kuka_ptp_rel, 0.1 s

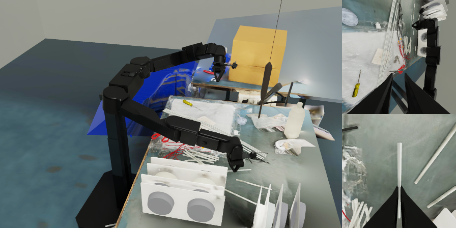R joints -81 15 87 -15 -84 19 76, 786 -264 30, 9 3 -100, 34 -94 0, 4. L joints 93 -45 -65 87 123 45 -83, 605 181 301, 5 -66 -75, -7 -75 66, 25. Torso joints 14. Base. Camera 789 -1474 1176, -23 79 -56, 96 27 0

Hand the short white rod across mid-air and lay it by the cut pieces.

R: PTP_REL {A1 0.02, A2 -0.45, A3 0.05, A4 1.20, A5 0.08, A6 0.68, A7 -0.47}
R: GRIP(0.0)
L: GRIP(26.0)
